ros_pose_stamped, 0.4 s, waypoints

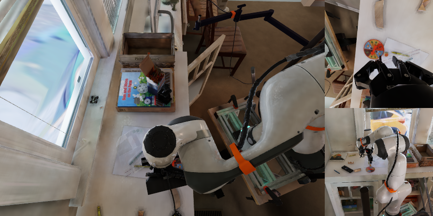R 529 -38 65, 0 -2 -100, 99 -12 0, 44. Camera 555 57 744, -15 -42 -89, -94 33 0
pose: {position: {x: 0.5290, y: -0.0376, z: 0.0655}, orientation: {x: 0.749, y: 0.662, z: -0.006, w: 0.007}}
gripper: {position: 0.0443}

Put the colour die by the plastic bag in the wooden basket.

pose: {position: {x: 0.5354, y: -0.0407, z: 0.0626}, orientation: {x: 0.763, y: 0.646, z: -0.001, w: -0.004}}
gripper: {position: 0.0437}
